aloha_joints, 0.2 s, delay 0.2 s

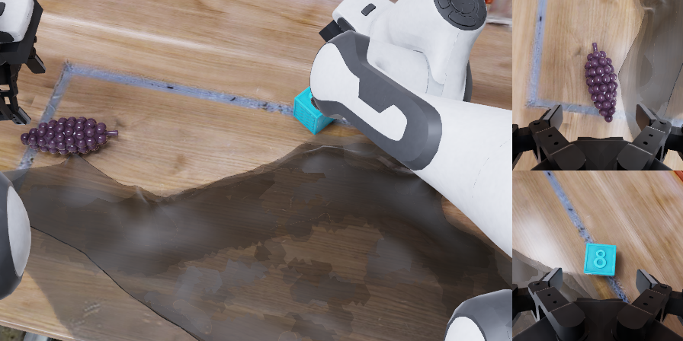R joints 5 46 16 -84 11 146 -97, 746 28 131, 22 36 -91, 85 -52 -1, 85. L joints 13 33 12 -95 -22 122 75, 623 474 139, 2 -22 -97, -99 -12 0, 85. Camera 107 11 1045, 45 10 -89, 22 -98 0
[0.232, 0.580, 0.209, -1.665, -0.392, 2.127, 1.307, 1.00, 0.093, 0.800, 0.280, -1.463, 0.184, 2.552, -1.691, 1.00]

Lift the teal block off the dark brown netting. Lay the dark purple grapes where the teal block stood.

[0.224, 0.584, 0.202, -1.705, -0.413, 2.182, 1.260, 1.00, 0.124, 0.841, 0.253, -1.420, 0.149, 2.540, -1.633, 1.00]
